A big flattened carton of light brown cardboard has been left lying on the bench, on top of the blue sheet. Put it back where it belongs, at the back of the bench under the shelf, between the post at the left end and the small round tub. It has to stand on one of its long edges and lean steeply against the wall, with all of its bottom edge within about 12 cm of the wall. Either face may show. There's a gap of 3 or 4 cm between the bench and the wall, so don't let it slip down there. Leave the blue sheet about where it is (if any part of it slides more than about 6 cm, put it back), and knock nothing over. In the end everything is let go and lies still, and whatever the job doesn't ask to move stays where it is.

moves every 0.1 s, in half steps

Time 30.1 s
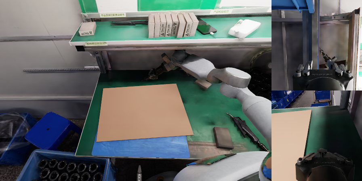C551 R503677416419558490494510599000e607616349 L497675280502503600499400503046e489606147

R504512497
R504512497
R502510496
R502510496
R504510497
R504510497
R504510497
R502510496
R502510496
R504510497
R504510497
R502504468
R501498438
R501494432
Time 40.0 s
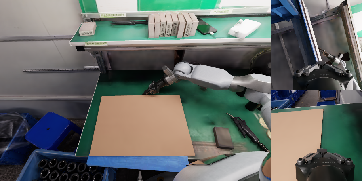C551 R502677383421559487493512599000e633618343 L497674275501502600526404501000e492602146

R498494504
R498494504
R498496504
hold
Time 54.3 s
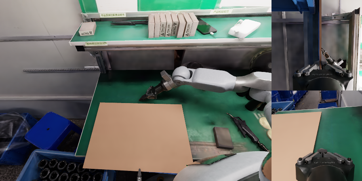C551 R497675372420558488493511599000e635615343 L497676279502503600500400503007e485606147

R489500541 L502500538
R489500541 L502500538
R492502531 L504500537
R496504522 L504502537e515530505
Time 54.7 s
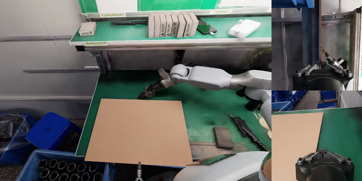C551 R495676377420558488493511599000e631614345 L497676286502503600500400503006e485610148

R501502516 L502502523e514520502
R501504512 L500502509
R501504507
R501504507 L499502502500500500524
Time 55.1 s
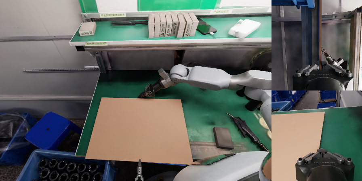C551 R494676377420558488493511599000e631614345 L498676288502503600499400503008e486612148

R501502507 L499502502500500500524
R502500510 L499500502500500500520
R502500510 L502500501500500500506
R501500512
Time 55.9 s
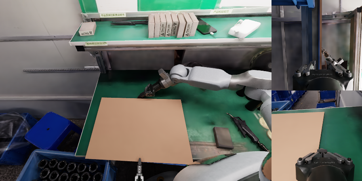C551 R494676378420559489493510599000e631614345 L498676288502503600499400503029e486612148

L500496482
L500498478
L498500481
L499500488
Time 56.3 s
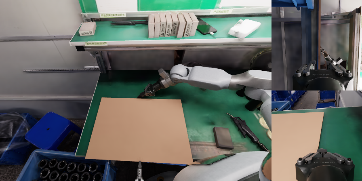C551 R495676378420559489494510599000e631614345 L498675285501503600499400503029e487610148

L498496495
L499492497
L499488497
L499488497
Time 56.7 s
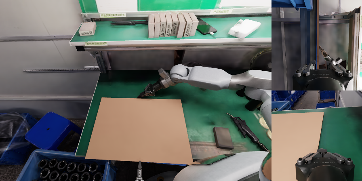C551 R495676378420559489494510599000e631614345 L498674284501503600499400503029e486608147

L499490497
L498494499
hold
hold
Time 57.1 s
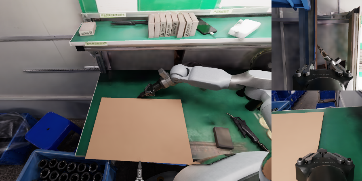C551 R495676378420559489494510599000e631614345 L498673284502503600499400503029e486607147

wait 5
R499500488
R499500479
R498500468
R498502466
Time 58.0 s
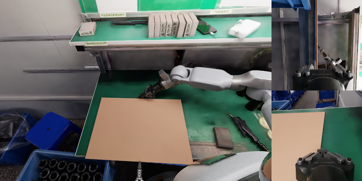C551 R495676376420559490494509599000e633614344 L497673284502503600499400503029e486607147

R499500464
R496500463
R496500467
R496500476
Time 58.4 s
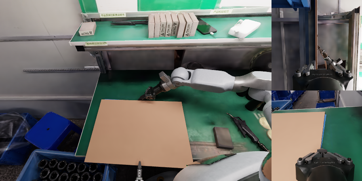C551 R495676372420559490494509599000e635614343 L497673284502503600499400503029e486607147

R497500479
R497502479e499492502
R496502476e501492503
R498502477
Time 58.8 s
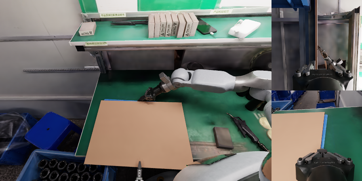C551 R495676370420559490495509599000e635613344 L497673284502503600499400503029e486607147

R499502475
R498502481
R498502486
R499502488
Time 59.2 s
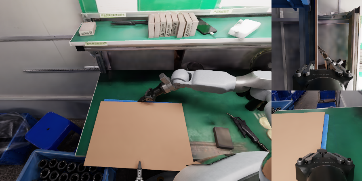C551 R495676369420559490494509599000e636613343 L497673284502503600499400503029e486607147

R499502488
R499502488
R498502490
R499502493
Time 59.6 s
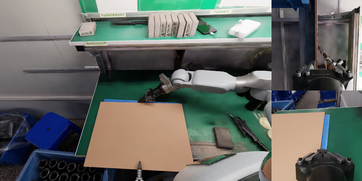C551 R495676368420559490494510599000e636613343 L497673284502503600499400503029e486607147

R500502496
hold
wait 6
R513476506
R528452516
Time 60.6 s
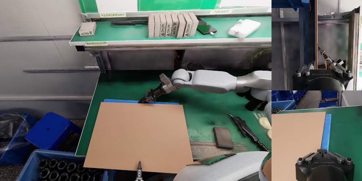C551 R496675367420559487493512599000e637613343 L497673284502503600499400503029e486607147

R536438522488508506500 L500500500500500500471
R535434519477516511500 L500500500500500500471
R540440514473520514500 L500500500500500500481
R541442511473520514500 L500500500500500500494
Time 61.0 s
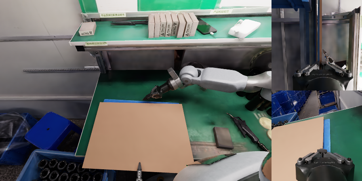C551 R504665366416551484500530595000e646611339 L497673284501503600499400503006e486607147

R545446512473520511500e550484473 L501482503502500501495
R546446515473520511500e549480472 L503466504502500501495
R551456513473518511500 L501456521
R551462509473518511500 L498456537
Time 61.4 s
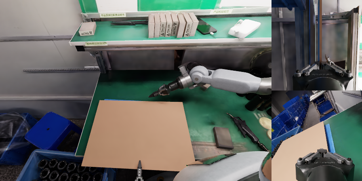C551 R513656365410540483507552585000e656609332 L497668286502504600500400504006e486605147

R553462510473520511500 L496456547
R552456511473520511500 L497460549
R556462509473520511500e548478459 L495464553
R556462509473520511500e547474458 L494466555503498499495e511532505
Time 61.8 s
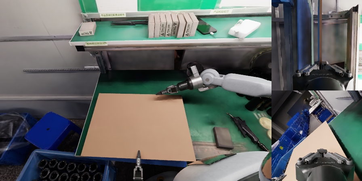C551 R523648365405528487512571570000e665608324 L497663296501504600500400504006e485608148

R561476507472518509500 L494468555e514538507
R560478504471518510500 L494470555
R563484503471518510500 L493472557
R564486501471518510500 L493474557
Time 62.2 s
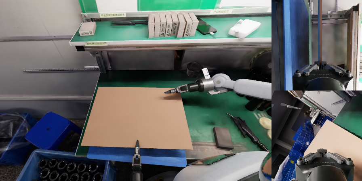C551 R535644364402517493512586550000e673604315 L495659307501504600500400504006e486617150

R563488503472518509500 L496474556
R562492501470518508500 L496474556
R564492501469518510514 L496472556
R564496500471518510507 L496472556
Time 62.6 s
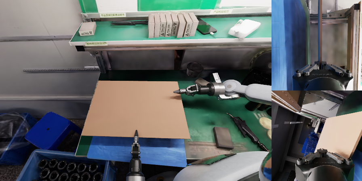C551 R547641364400508502508596528004e680601305 L494656318501504600500400504006e485628154

R564500500472518509514 L496468551503498499495e509556528
R563502499470518508509 L497464549e509554528
R540502504482512505508 L499472530
R535502501485508504514 L500470524
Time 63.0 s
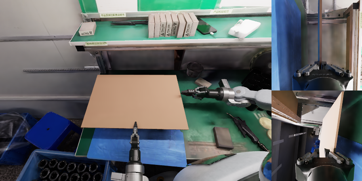C551 R556641363401503510504600509017e684597297 L493651325500504600500400504006e485637159

R539498503482510505513 L500472524
R542504504483512503509 L500464524
R525504503490508502500 L499474515
R512502503498502499518 L499478511
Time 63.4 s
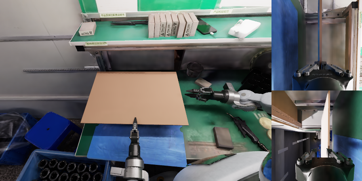C551 R562641362401501515501600498029e685595293 L493647329500503600500400503006e485641162

R505500504501500498518 L500478509
R505500509504502497513 L500476509
R506500512 L500478509
R505500509 L501482507
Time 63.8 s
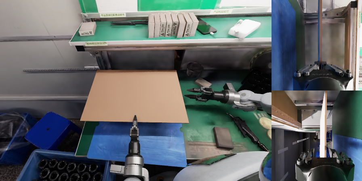C551 R562642362401501515501600499044e685595293 L493645331500503600500400503006e485643163

R504498506 L500482504
R502498505 L500484504
R500498504 L499484506
L499484506
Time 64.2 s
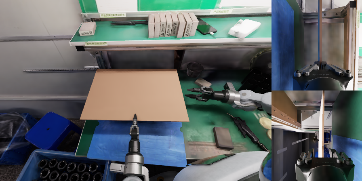C551 R562642363401502515502600499044e685595293 L493643332500503600500400503006e484644164

L498488504
L499492502
L500494500
L500494500
L500494500
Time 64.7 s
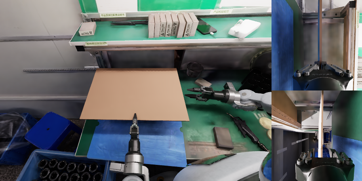C551 R562642363401502515502600500044e685595293 L493642332500503600499400503006e484644164

L500494500
hold
hold
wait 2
R472500502499500502495
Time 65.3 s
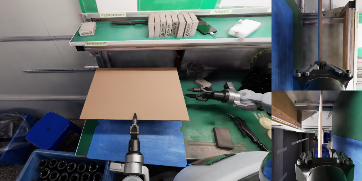C551 R562642364401502516502600500044e685595294 L493642332500503600499400503006e485644164

R444500507500500500495
R426498502499498502491
R424494502499500502494
R425498500499500502491
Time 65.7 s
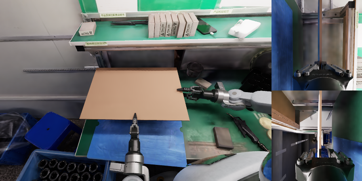C551 R548642365401502517502600499035e682599301 L493641332500503600499400503006e485644164

R427496501499498502494
R456498499499498502466
R484494497500498500468
R499498497500500500479
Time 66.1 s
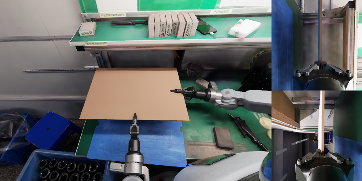C551 R541642366401502516502600499006e679602305 L493642332500503600499400503006e485644164

R501502498500500500494
R501502498500500500494
R501504498500500500494
R501504498
hold
L500500500500498500520
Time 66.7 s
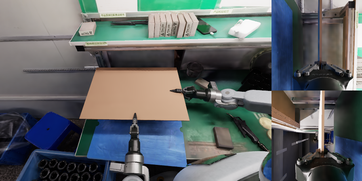C551 R541642366401501516501600500006e679602305 L493641332500503600499400503007e485644164

L500500500500498500520
L500502500500500500516e490500502
L500506500497500501505e488498501
L500508500
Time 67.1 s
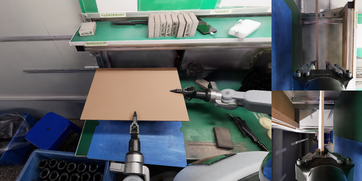C551 R541642366401502516502600500006e679602305 L493641332499502600499400502024e484644164

L500506500
L500504500
R516496523502500501495 L500504500500500500540
R530492549506500501495 L500504500500500500540
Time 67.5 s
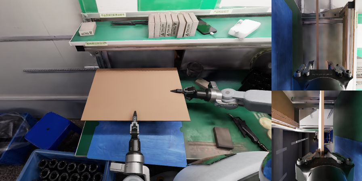C551 R543643367401502515502600500006e679603306 L493641332499503600499400503044e484644164

R537490571516502499495 L500504500500500500535
R534486574521502501495 L500500500500500500516
R534480574530502501495 L500500500500500500506
R534482569536504499495
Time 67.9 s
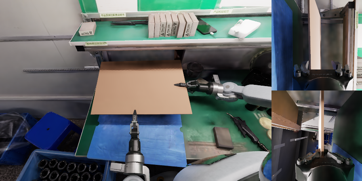C551 R550642379401501515503599516006e678604308 L493641332499503600499400503069e484644164

R533480571538504500495
R529478569538502500495
R523476573539504501495
R522474575539504501495
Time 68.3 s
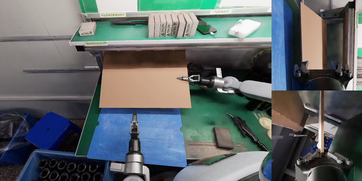C551 R555641390401497515504591541006e674606313 L493641332499503600499400503069e484644164

R519476573538502500495
R517474577538504500495
R514472578539504501495
R513470575539504501495
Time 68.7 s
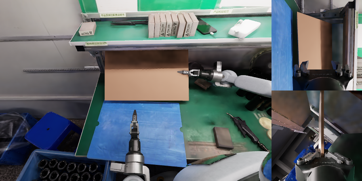C551 R558639402401495515505578563006e669609320 L493641332499503600499400503069e484644164

R511470576539504501495
R511470576539504501495
R508470577539502501495
R508470577538504500495
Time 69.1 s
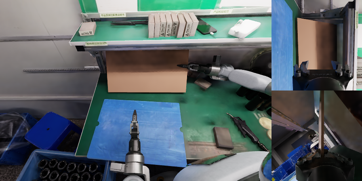C551 R559636415401492513506559581006e660612328 L493641332499503600499400503069e484644164

R505470578537504502495
R506470576539504503495
R504480580535504501495
R509488584529504500495
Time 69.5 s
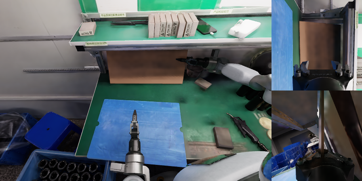C551 R559635427401489510505538593006e646615338 L493641332499503600499400503069e484644164

R508494563518506500495
R506494543511506501495
R509494522505504503534
R506494516502504501534
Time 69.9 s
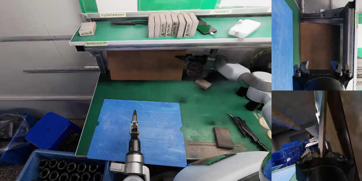C551 R560635433401488510506532595020e634617343 L493641332499503600499400503069e484644164

R505494509502504501528
R501494507502502501510
R502494505
R502496505
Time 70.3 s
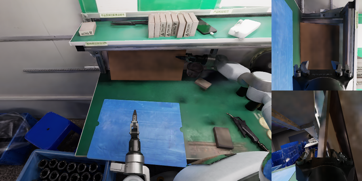C551 R560634434401488511507531595039e634617343 L493641332499503600499400503069e484644164

R501496503
hold
R528498498499504493516
R555500495498508486516
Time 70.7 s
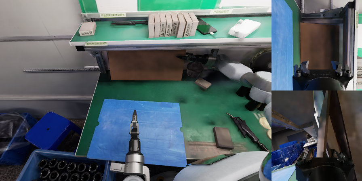C551 R563633434401491514510531594047e638615341 L493641332499503600499400503069e484644164

R570498489499510484511
R552504483498506486500
R538504480499502488500
R531506486500504491500
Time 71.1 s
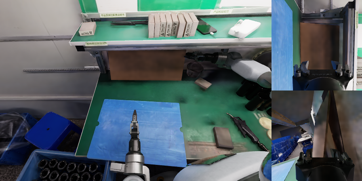C551 R574632432402499519518530594054e652610335 L493641332499503600499400503069e484644164

R526506488499504493500
R520508485497502492500
R517508488499500493500
R515506492
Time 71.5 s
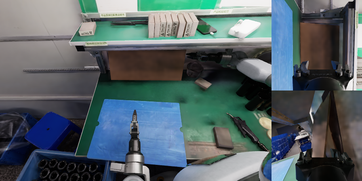C551 R578632431402503521521530593054e657608332 L493641332499503600499400503069e484644164

R512508493498500495500
R512508493
R512508493499502497500
R510510494499502497500
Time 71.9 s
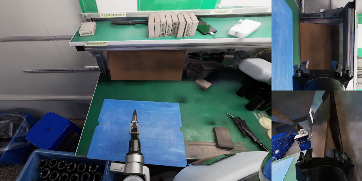C551 R579632430402504522522530593054e659607330 L493641332499503600499400503069e484644164

R510510494
R507512494
R502512496
R502512496
R502512496
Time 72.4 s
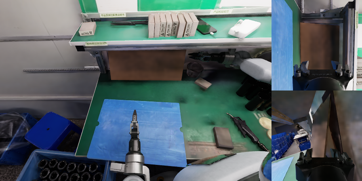C551 R580632430403505522522530593054e660606330 L493641332499503600499400503069e484644164

R502512496
R502508496
R501504498
hold
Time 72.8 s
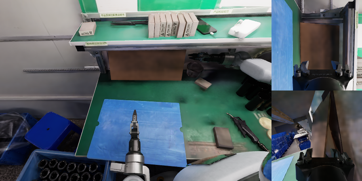C551 R580633429403505522522530593054e661606328 L493641332499503600499400503069e484644164

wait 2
R497508474500506496500
R494516448502512492500
R482522430502512492496
R467526429502512492500
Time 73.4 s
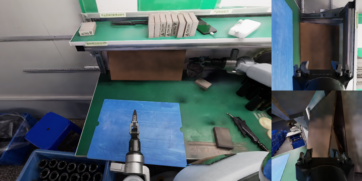C551 R579637422406511532533527590052e671603318 L493641332499503600499400503069e484644164

R456530435502512492490
R453530440502512492492
R446532450501510494487
R445534456501512494491
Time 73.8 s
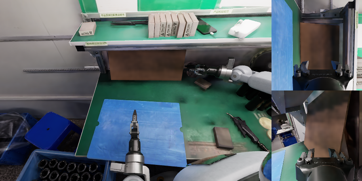C551 R571644413410516542544523587040e677601310 L493641332499503600499400503069e484644164

R442538464502512492487
R440536467502512492491
R439534475501512494487
R436534476501512494491
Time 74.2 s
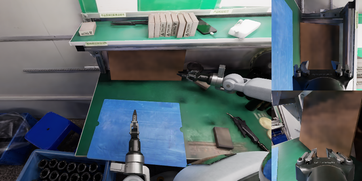C551 R560652409417520551555519582026e677602310 L493641332499503600499400503069e484644164

R433536482502512492487
R433534484502512492491
R431534487501512494488
R430534489501512494492
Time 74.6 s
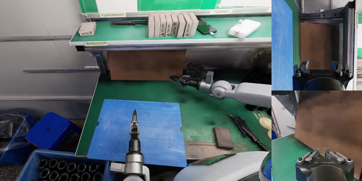C551 R548659408424524561564514575011e673605315 L493641332499503600499400503069e484644164

R431534492502512492492
R432532494502512492500
R432532499502512492493
R430532502502512492500
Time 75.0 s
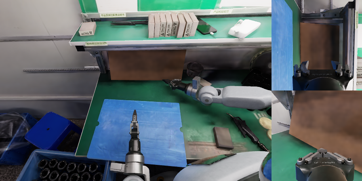C551 R536666408433528569573508568000e664611324 L493641332499503600499400503069e484644164

R431530505502514492500
R433528510502514492500
R434528513502512492500
R436526518503514493500e427544536
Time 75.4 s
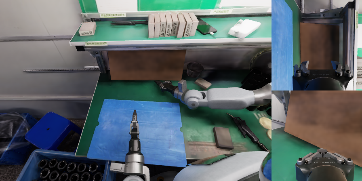C551 R524672411442530576580502560000e652618333 L493641332499503600499400503069e484644164

R436524523503510495500e427542532
R433514528501506498500
R465494541
R487486541
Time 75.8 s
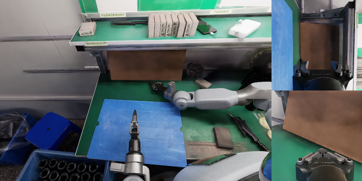C551 R514676415445532577582500558000e641623337 L493641332499503600499400503069e484644164

R502478543
R499476539
R499476539
R498476541
